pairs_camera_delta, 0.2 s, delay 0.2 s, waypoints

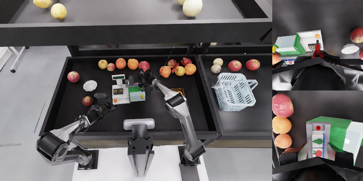R 30 -66 1130, -14 7 99, 10 99 -6, 43. L -178 93 991, 7 -10 99, -100 -4 7, 12. Camera 1084, -2 -54 -84

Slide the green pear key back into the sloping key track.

R: position x=+41 y=+26 z=-34 rotation rx=-5.2 ry=+0.9 rz=+7.1 grip=+1 | L: position x=+10 y=-7 z=+3 rotation rx=+0.3 ry=+0.1 rz=+0.7 grip=-12
